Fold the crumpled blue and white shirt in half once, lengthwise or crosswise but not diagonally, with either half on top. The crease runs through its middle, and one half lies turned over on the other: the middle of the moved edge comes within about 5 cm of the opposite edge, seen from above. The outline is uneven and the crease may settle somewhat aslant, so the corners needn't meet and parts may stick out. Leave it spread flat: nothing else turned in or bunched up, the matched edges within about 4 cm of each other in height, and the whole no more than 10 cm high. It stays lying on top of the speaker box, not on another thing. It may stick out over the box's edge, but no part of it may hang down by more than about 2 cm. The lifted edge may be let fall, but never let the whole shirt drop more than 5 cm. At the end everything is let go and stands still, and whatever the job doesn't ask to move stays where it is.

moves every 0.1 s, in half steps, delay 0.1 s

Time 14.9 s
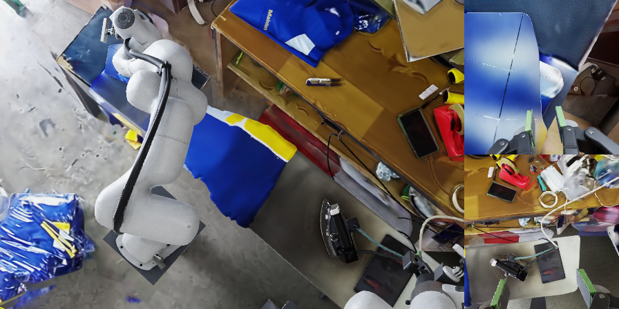C581 R612845241532587537577498437088e504803135 L412999439501599514505486599032e451876350

hold
hold
hold
hold
hold
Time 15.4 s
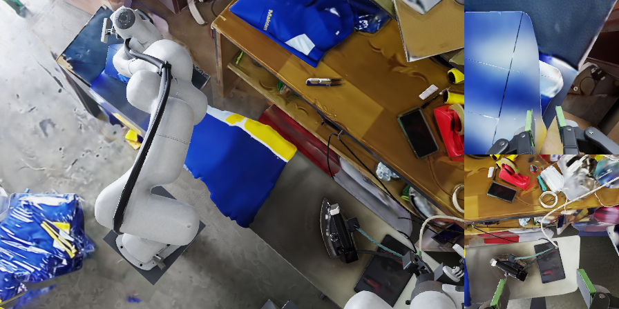C581 R612845241532587537577498437088e504803135 L412999439501599514505486599032e452874350

L497464492500500500522
L494426483500500500522
L493404467499500499529
L493412456499500499519
L486432443499500499523
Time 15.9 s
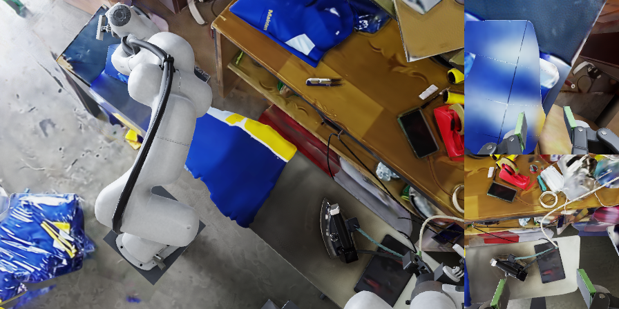C581 R612845241532587537577498437088e504803135 L410999434501599514505486599061e455859351

L482434442500500500514
L483432435500502500525
L483432432500502500517
L490462456500500500513
L499488484500500500507
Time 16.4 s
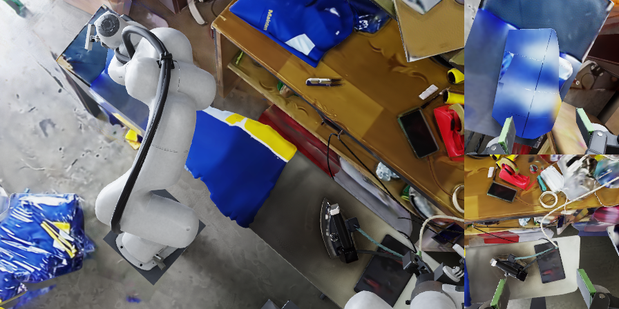C581 R612845241532587537577498437088e504803135 L405983420501599514505486599088e457841349

L501506504
L500506503
L500498503
hold
hold
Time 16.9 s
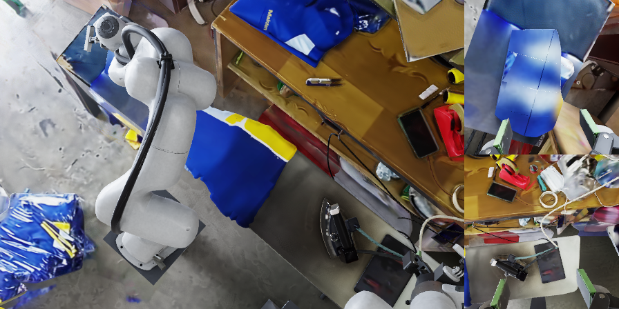C581 R612845241532587537577498437088e504803135 L406984420501599514506486599088e458839349

hold
hold
hold
hold
hold
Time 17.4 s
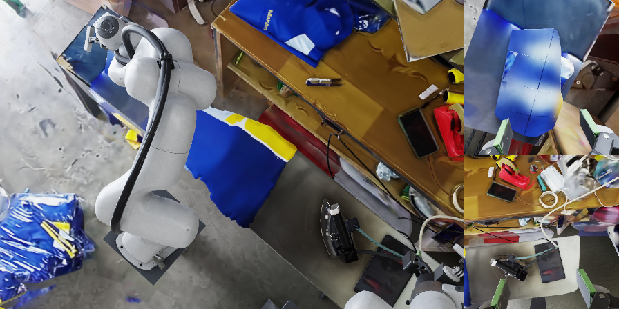C581 R612845241532587537577498437088e504803135 L406984420501599514506486599088e458839349

hold
hold
hold
hold
hold
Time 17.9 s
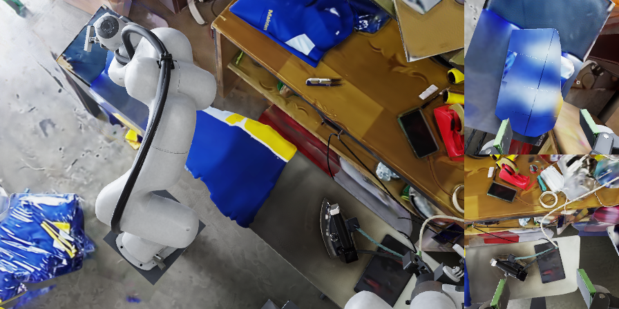C581 R612845241532587537577498437088e504803135 L406984420501599514506486599088e458839349

done
